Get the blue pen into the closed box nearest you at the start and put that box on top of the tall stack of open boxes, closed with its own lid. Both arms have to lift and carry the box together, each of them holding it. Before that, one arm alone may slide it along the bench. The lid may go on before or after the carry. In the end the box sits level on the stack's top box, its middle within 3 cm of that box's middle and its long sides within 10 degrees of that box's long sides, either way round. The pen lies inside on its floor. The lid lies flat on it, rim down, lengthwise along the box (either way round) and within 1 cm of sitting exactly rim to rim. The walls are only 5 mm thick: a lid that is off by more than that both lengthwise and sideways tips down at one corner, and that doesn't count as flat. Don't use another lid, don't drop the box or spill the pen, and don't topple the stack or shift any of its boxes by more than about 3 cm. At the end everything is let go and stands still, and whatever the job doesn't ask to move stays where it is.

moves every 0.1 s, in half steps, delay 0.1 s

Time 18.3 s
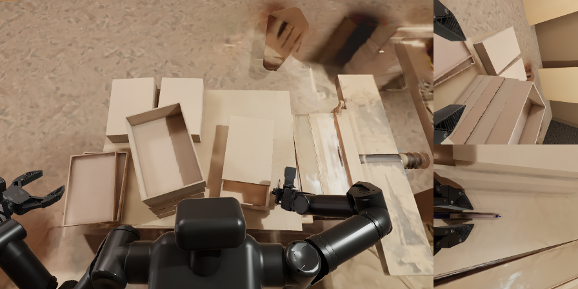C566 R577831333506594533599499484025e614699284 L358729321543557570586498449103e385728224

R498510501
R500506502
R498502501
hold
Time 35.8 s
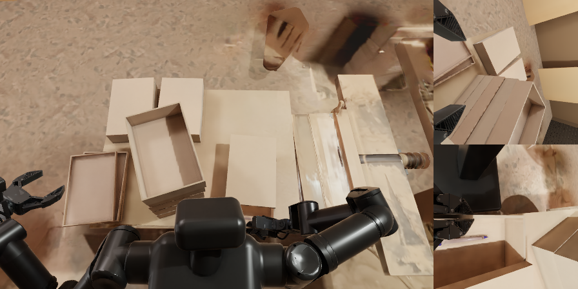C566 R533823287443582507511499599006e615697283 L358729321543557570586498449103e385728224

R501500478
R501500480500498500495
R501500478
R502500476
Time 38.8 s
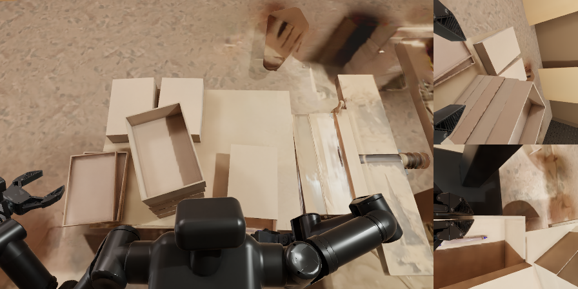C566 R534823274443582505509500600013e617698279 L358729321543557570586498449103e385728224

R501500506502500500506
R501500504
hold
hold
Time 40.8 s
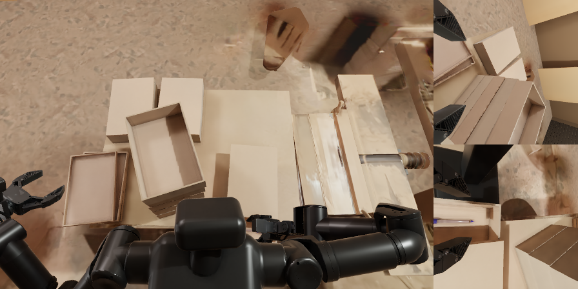C566 R535800297448585509504491600072e622680269 L358729321543557570586498449103e385728224

R537434700531492489500e480444549
R520418669527494492500e480448534
R514424633518496494500e481454528
R508444596517498496500e488470516
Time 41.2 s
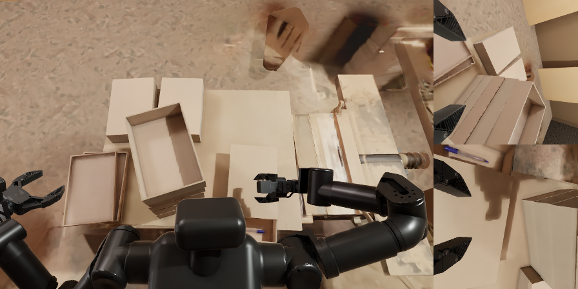C566 R542784336454585525498471596072e618670278 L358729321543557570586498449103e385728224

R502486519
hold
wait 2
R524520502494504490500e496498509
R587560506482512471500e484496533
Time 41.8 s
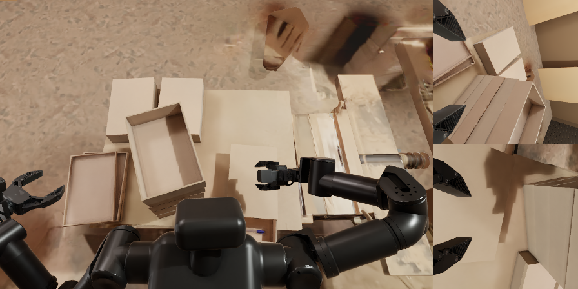C566 R543783339455586525498470595072e617667281 L358729321543557570586498449103e385728224

R649592506468518453500e468498558
R670594501460522445500e458506572
R643570495464522452500e457514568
R584540493476516470500e469514546
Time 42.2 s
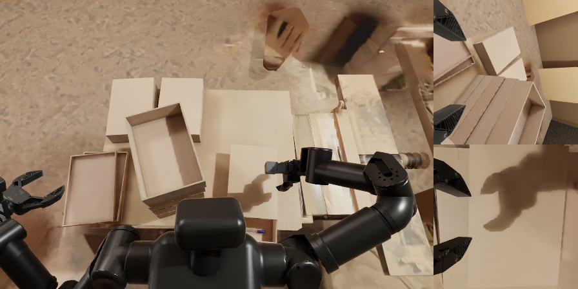C566 R571798339488599507506493600072e611667291 L358729321543557570586498449103e385728224

R532518495491506488500e487508522
R504506499
hold
hold
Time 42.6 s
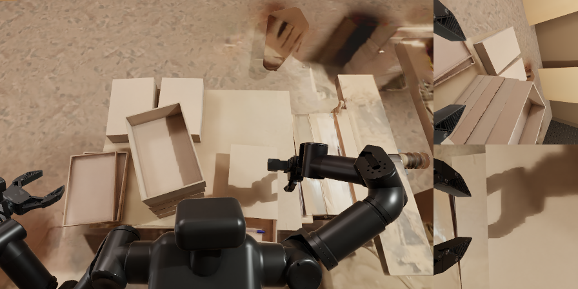C566 R579802338497600501510500600072e608669296 L358729321543557570586498449103e385728224

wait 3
R498512500
R498524500
R498530500
R498530500
R498530500
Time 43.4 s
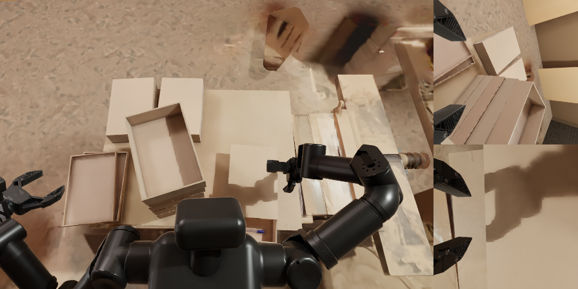C566 R579807339497600501510500600072e607671298 L358729321543557570586498449103e385728224

R496530499
R497524497
R488516499
R477512503
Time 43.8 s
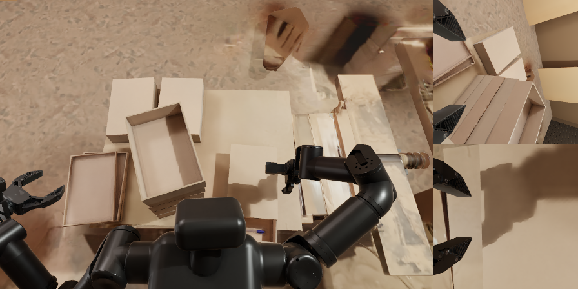C566 R578812338497600501510500599072e605675300 L358729321543557570586498449103e385728224

R472512504
R479512501
R479506501
R479502503
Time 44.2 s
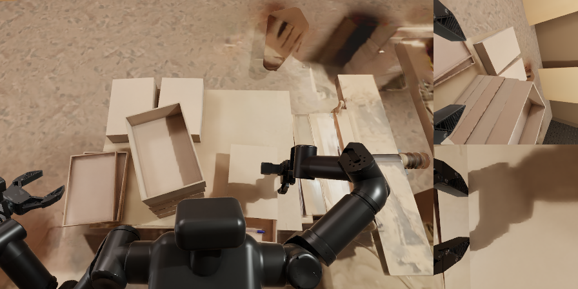C566 R574814339497600500510500599072e603677303 L358729321543557570586498449103e385728224

R474500504
R477500501
R480498499
R482498500
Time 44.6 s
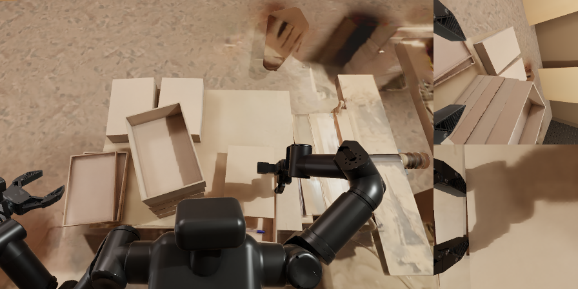C566 R569814339497600501510500599072e601677305 L358729321543557570586498449103e385728224

R485500501
R485500501
R485500501
R485498501
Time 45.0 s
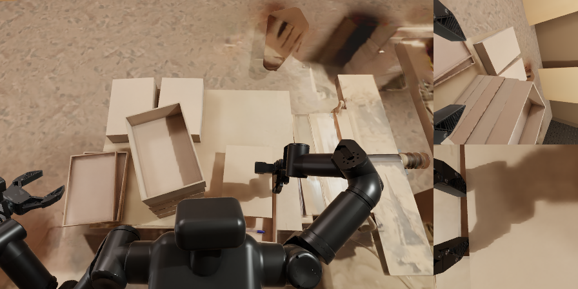C566 R567814340497600501510500599072e600678306 L358729321543557570586498449103e385728224

R487498501
R487500501
R487500501
R489500502
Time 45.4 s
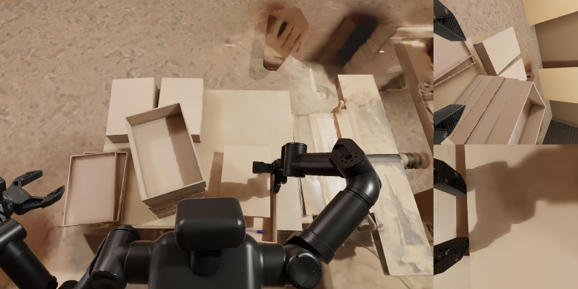C566 R565814340497600501510500599072e599678307 L358729321543557570586498449103e385728224

R489500502
R489498502
R489498502
R487500501
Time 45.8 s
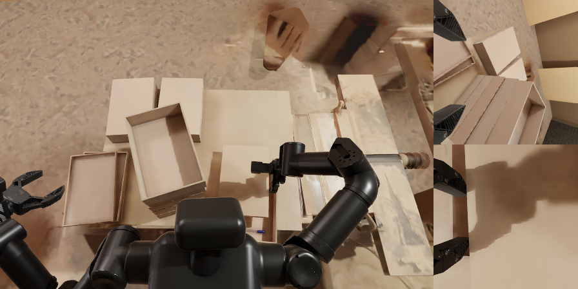C566 R563814340497600500510500599072e598678308 L358729321543557570586498449103e385728224

R488500499
R490500500
R492498500
R494498501
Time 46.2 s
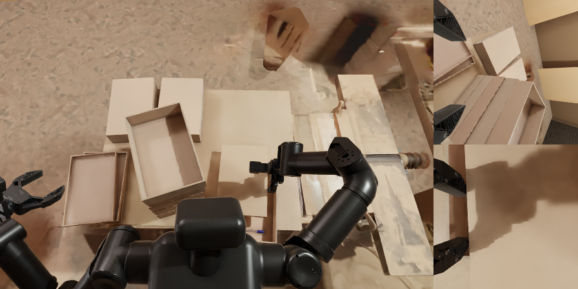C566 R562814340497600501510500599072e597678308 L358729321543557570586498449103e385728224

R498498500
hold
hold
R511470498500500500484
R523440499500500500484
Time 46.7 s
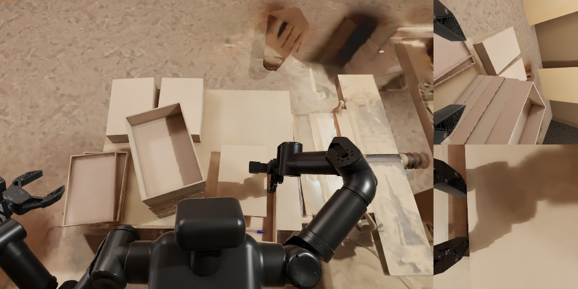C566 R562813339497600500510500600071e597677308 L358729321543557570586498449103e385728224

R528422504502500500460
R525418506502500500464
R515450506502500500474
R506482508502500499489
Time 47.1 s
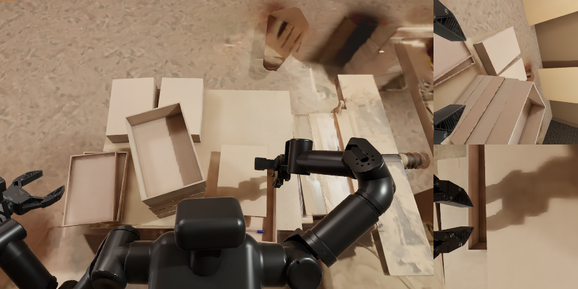C566 R566799340496600501509500600028e603668302 L358729321543557570586498449103e385728224

hold
hold
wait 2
R507504497501498496500e498500501
R519514490501486488500e489498510
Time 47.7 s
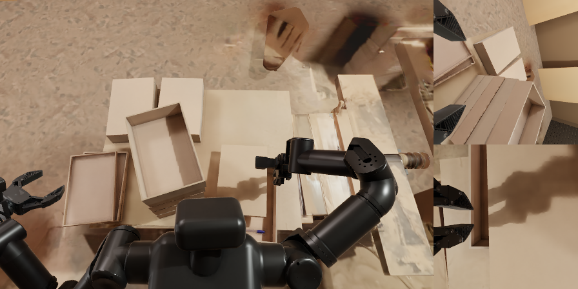C566 R566799340497600501509500600025e603667302 L358729321543557570586498449103e385728224

R535526482503470480500e478498522
R548534472504458472500e466496529
R554536470506446466500e456498537
R550532473506436465500e447498543
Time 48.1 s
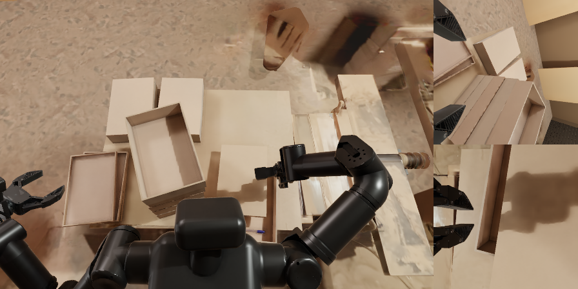C566 R574804338513599507484495599025e598666306 L358729321543557570586498449103e385728224

R541526475505428468500e438500543
R526518477504422472500e435500542
R512512476503420478500e431502539
R490510471501422486500e430504537
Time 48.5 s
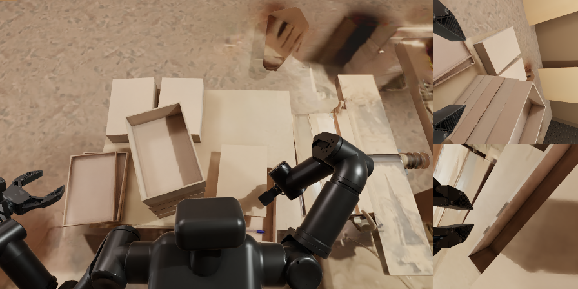C566 R580808335524593528428498570025e583666315 L358729321543557570586498449103e385728224

R480506464498426489500e431506531
R470504454495432495500e434506526
R467502449492440498500e440506521
R472500452492452500500e449504515
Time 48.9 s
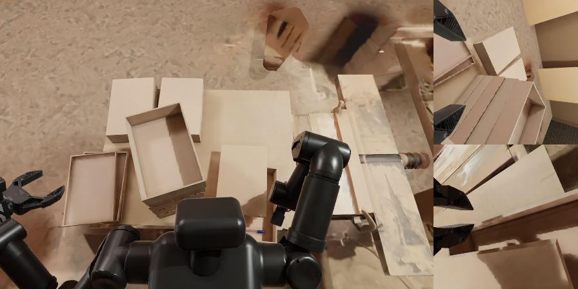C566 R573808330512592536405501531025e572667320 L358729321543557570586498449103e385728224

R479500460493466503500e463504510
R489500475496480501500e478504505
R499500487498492500500e491502502
hold
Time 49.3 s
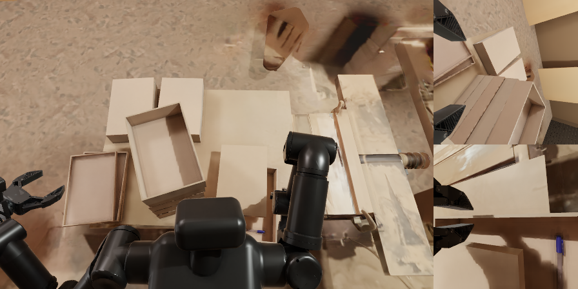C566 R569808323504594534400500510025e565667322 L358729321543557570586498449103e385728224

hold
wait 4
L506512499498502501500e501498496
L525542500489510504500e501494488
L551586494478518507500e502486476
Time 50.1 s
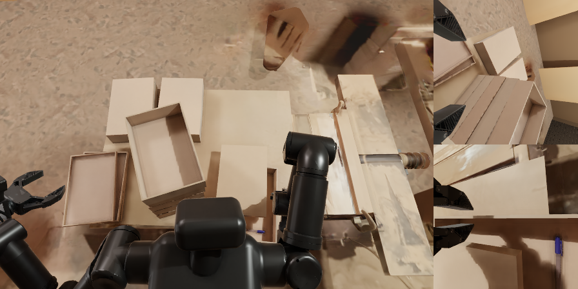C566 R569808323503594534400500509025e565667322 L360733321544560567585497447103e385727222

L578628482469528509500e503476462
L605658457464536506500e503468451
L631678422459542501500e507460444
L654680386458544496500e508452440
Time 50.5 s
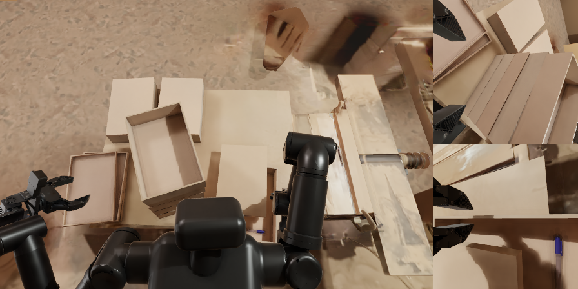C566 R569808323503594534400500509025e565667322 L377757316552573545573490432103e386723215

L673668350458544488500e508444438
L685640318459542480500e510438441
L687604302463538473500e511436443
L679564298468530470500e512434449
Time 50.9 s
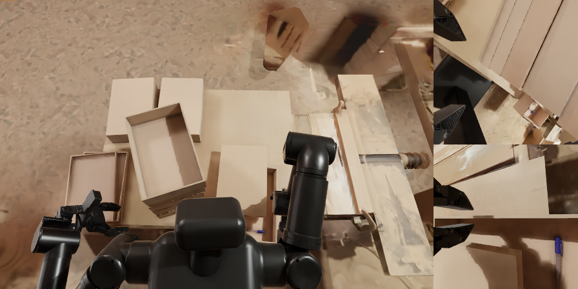C566 R569808323503594534400500509025e565667322 L412788287567574507547465419103e387712204

L662530312472522469500e510436457
L637502339476514472500e510444467
L603488378483508477500e507454477
L563486426491504486500e506470485
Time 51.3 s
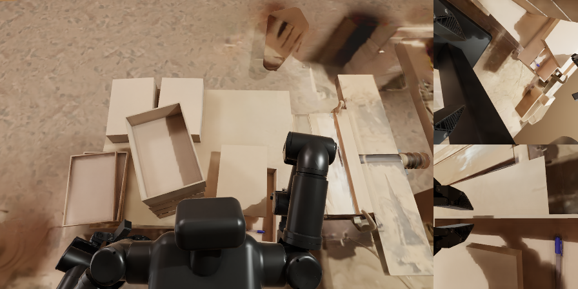C566 R569808323503594534400500509025e565667322 L442793254579559485526445421103e389702197

L524494469495502495500e501488494
L506498493
hold
hold
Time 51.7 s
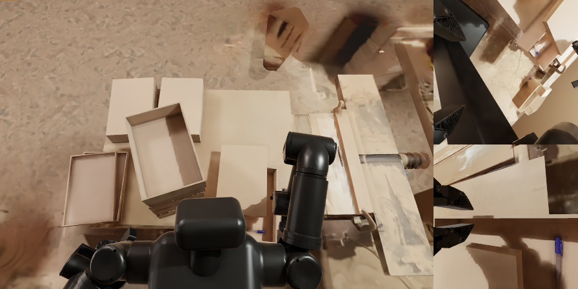C566 R569808323503594534400500509025e565667322 L448792247582555482523441422103e390699195

hold
L504502501e500502500
L515506508502498499500e501510502
L530510521505498495500e503524507
L546514531508498492500e501538513
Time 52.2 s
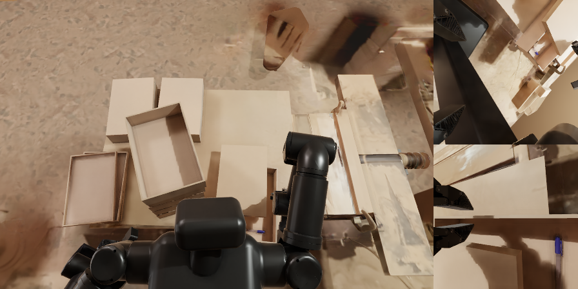C566 R569808323503594534400500509025e565667322 L450793248582554483523441422103e390700196

L560518543512498493500e502548519
L572518550512498491500e503556523
L585516557513500489500e503564531
L593516559515500489500e503568538
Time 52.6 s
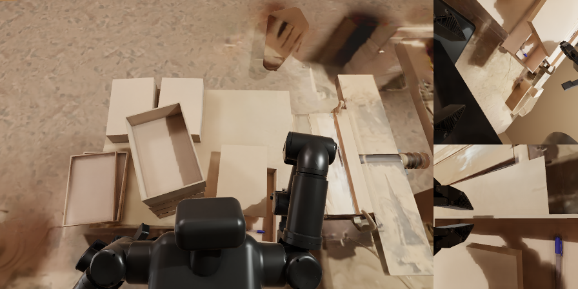C566 R569808323503594534400500509025e565667322 L463796256586550488521446419103e390709199

L601510561519502490500e506570545
L606506558519504490500e506570553
L610502555519506490500e504570561
L608500548518508492500e504568569
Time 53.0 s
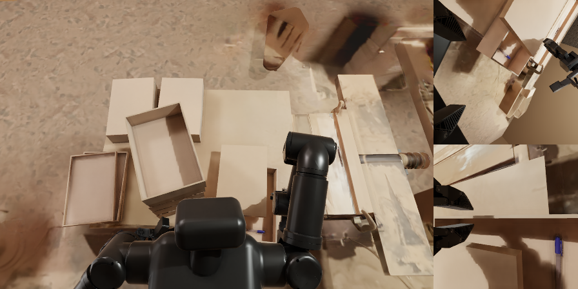C566 R569808323503594534400500509025e565667322 L487799268589545494516456412103e392724210

L605498541520510492500e505562575
L599498534522512495500e504558579
L591498526521514499500e505550581
L582502519520514501500e505542583
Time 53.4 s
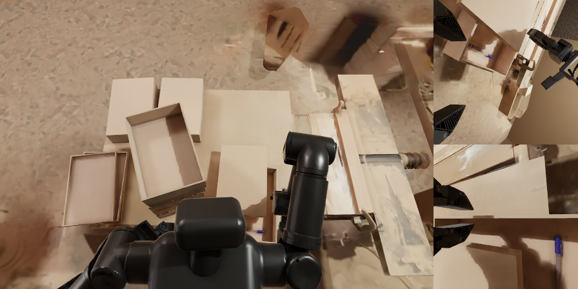C566 R569808323503594534400500509025e565667322 L505799274590543493509466406103e392734222

L571506513522514501500e503534585
L556512505521514505500e501526582
L545516502521514507500e500520580
L533520502521514507500e501514576
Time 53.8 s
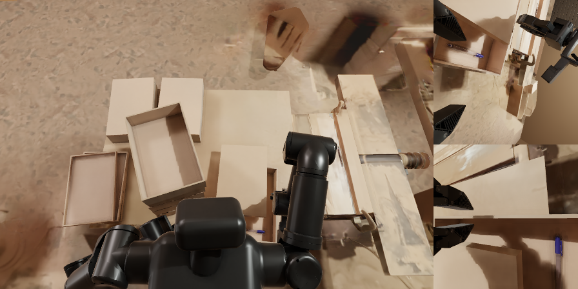C566 R569808323503594534400500509025e565667322 L519801275588546492501480402103e393741238

L520524501519514508500e498508569
L512526503519512508500e497504563
L505524505519510508500e497500557
L499524504515508508500e497496547
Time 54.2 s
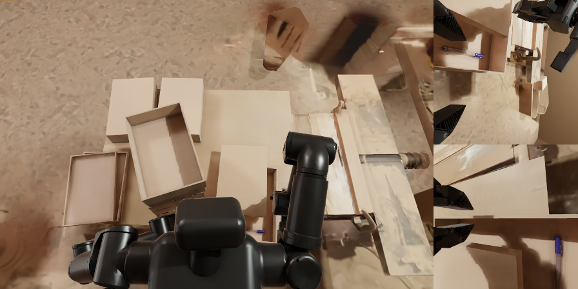C566 R569808323503594534400500509025e565667322 L523806274585552491494492400103e393742250

L497520503511506507500e497496538
L495516505509504504500e497496528
L497510505505502503500e498498516
L497506503e500500508
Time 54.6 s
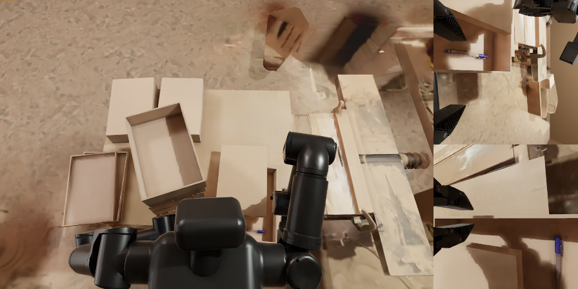C566 R569808323503594534400500509025e565667322 L522810274582556491490499400103e392742257

hold
hold
hold
hold
R499512504 L504506501500500500460
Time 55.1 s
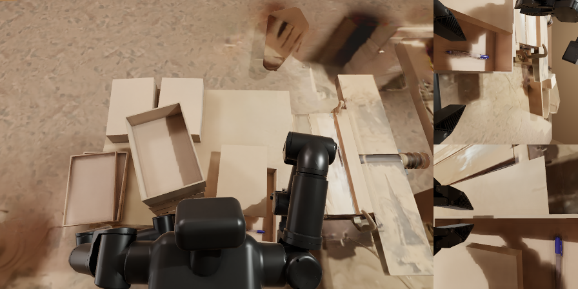C566 R569808323503594534400500509025e565668322 L522810274582557492490500400103e392742258

R500522508 L504512501500500500460
R500524508e530518495 L506512499500500498460
R501522506e539516493 L506512501502500499460
R503520505 L506512499500500500464
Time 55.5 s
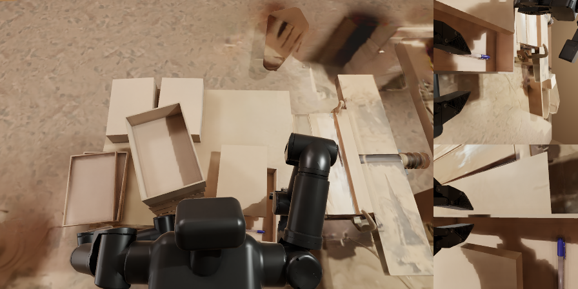C566 R569812324503594534400500508025e567670322 L523812275582556492490500400061e393742258

R501520506 L506510499500500500474
R501518504 L506508499500500500487
R501516504e529512492 L504508499
R501514502e535510490 L504506499
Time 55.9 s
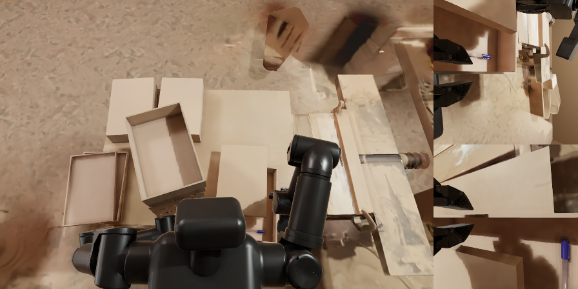C566 R569815325503594534400500508025e570673322 L523814275582557492490500400031e394743258

R503508503 L504504501
R501508502 L504504501500500500493
R501510504 L504504501500500500493
R501510502 L504504499500500498495
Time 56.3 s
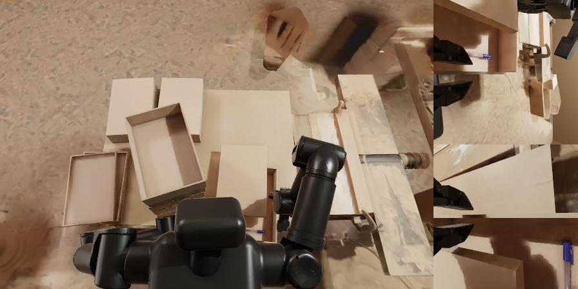C566 R569818326503594534400500509025e574675321 L524816275582557492491500400026e395744258

R501510502e522506493 L502504499
R501510502e525506491 L502506500
R503508503 L502504499
R500506502 L504502499
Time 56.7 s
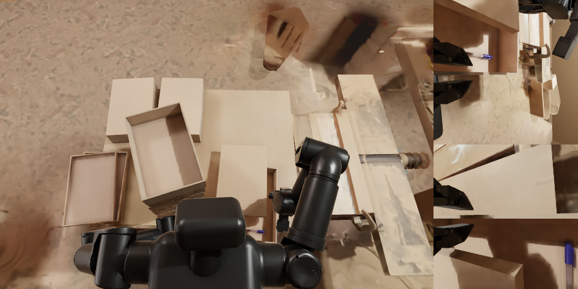C566 R569819327503594534400500509025e577677320 L524817275582556492491500400025e396744258

R500508502 L504504499
R501508502 L504504499
R501508502e514506495 L502504499
R501508502e516506493
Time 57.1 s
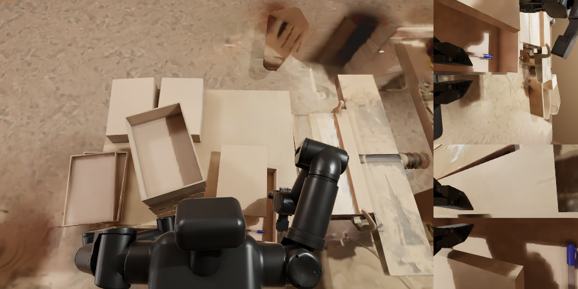C566 R569820327503594534400500509025e577678320 L524817275582556492491500400025e396744258

R501508502 L502504499
R501508502 L504504499
R501508502 L504504499
R501504502500500500475 L502500499500502500475
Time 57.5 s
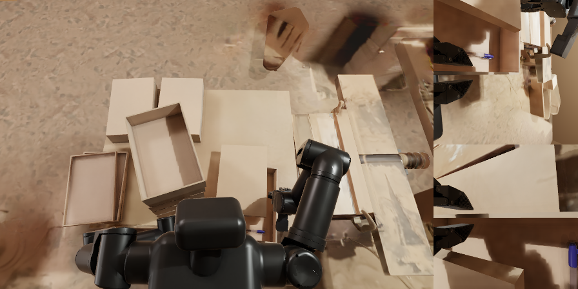C566 R569822328503594534400500509025e578679319 L525818275582556492491500400025e397745258

R500502500500500500475 L502500500500502500475
R500500500500500500484 L502500500500500500484
R498500500500500500495 L502500500500500500495
R498500500500500500495 L502500500500500500495
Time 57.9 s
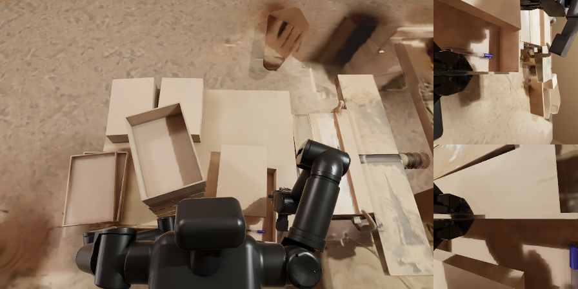C566 R570822328504594535400500509006e579679319 L525818274582557492490500400006e396745258

R498500500500500500495 L500500500500500500495
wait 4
R499484498 L500484498
R499468496 L499468498
R499442496500502502495 L497440497
R499422496 L496422499502502499495
R502402492502506500495 L494404501502506499495
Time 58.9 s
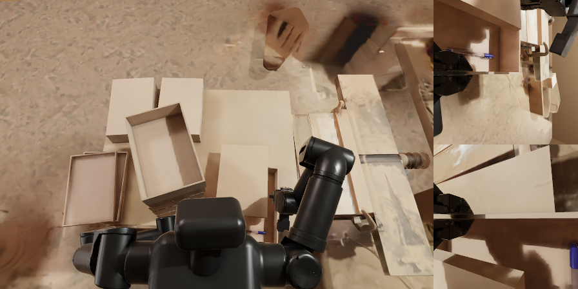C566 R570815326504594534400501510006e579671318 L525810273582557491490499401006e394743258

R502390490502508500495 L491392502502508499495
R503384495502508500495 L490386506502508499495
R503384497502508500495 L489386510502508499495
R505386497504510501495 L489388514502510499495
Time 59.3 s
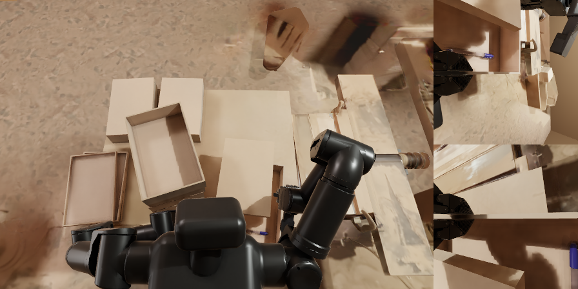C566 R571791321506595532401501516006e580647309 L523787272581557485483498401006e389739262

R506386501504512501495e506378407 L489390520504512499495
R507386506504514501495e504382388 L488390526504512499495
R508384510506514501495 L488392532505512497495
R509386514506514499495 L489392538505514497495
